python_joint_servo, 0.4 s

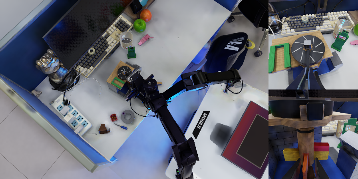R joints 48 150 90 63 66 -2, 499 2 65, 95 -32 -1, -32 -95 -1, 24. L joints -38 109 78 1 -17 -9, 471 13 168, 82 -27 -51, -31 -95 2, 5. Camera 269 337 1332, 14 -23 -96, -86 -50 0
right.servo_j([0.832, 2.617, 1.576, 1.105, 1.149, -0.039])
right.gripper.move(0.024)
left.servo_j([-0.669, 1.902, 1.356, 0.017, -0.294, -0.165])
left.gripper.move(0.005)

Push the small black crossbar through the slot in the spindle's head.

right.servo_j([0.829, 2.619, 1.582, 1.105, 1.129, -0.039])
right.gripper.move(0.000)
left.gripper.move(0.000)
